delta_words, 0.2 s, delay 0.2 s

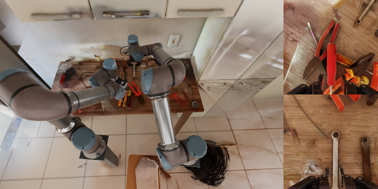R -64 1008 877, -1 100 0, -100 -1 -4, 24. L -196 958 609, -3 100 3, 81 0 59, 40. Camera 1047, 0 86 51, 100 0 0

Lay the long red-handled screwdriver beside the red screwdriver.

R right 98 up 77 near 61 tipleft 7 close 1 L left 2 down 42 away 2 tipaway 0 close 1
